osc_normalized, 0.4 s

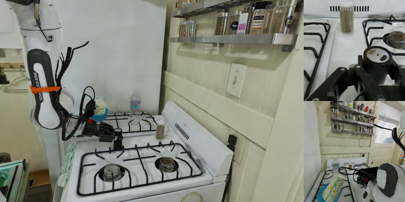R 468 126 64, 92 -20 -35, -21 -98 0, 40. Camera 260 -556 470, 44 84 -32, 89 -45 6

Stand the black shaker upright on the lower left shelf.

[0.028, -0.010, 0.448, -0.013, -0.054, 0.000, 1.00]
